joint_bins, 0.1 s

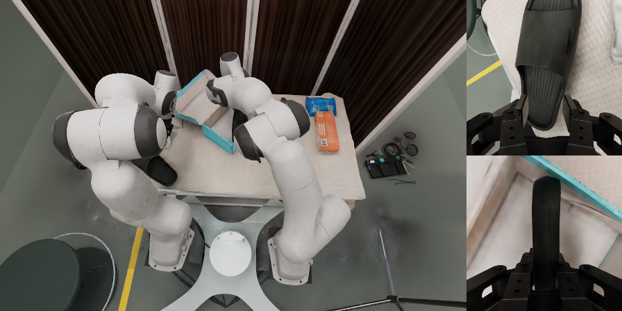R joints 44 43 -21 -89 9 128 -22, 634 37 93, 3 -12 -99, -2 -99 12, 12. L joints -9 -2 17 -143 17 117 -113, 346 354 148, -42 19 -88, 80 -38 -47, 36. Camera -184 -6 1106, 47 3 -88, 10 -99 2

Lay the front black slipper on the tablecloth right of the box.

128 121 128 129 125 120 129 0 128 128 128 128 128 128 128 109
